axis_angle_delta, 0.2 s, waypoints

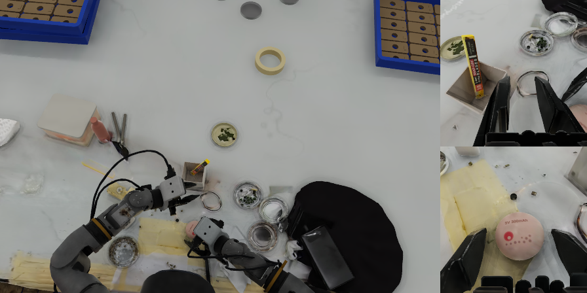R 240 27 15, 39 70 -60, 87 -49 -1, 71. L 332 42 86, 42 -78 -46, -90 -43 -10, 26. Camera 39 -40 1030, 42 2 -91, 11 -99 2

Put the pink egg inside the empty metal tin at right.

right position: -0.3 0.1 -0.1; rotation: 0.19 0.75 0.64 0.5; gripper: 7.2
left position: 0.0 0.0 0.0; gripper: 2.6
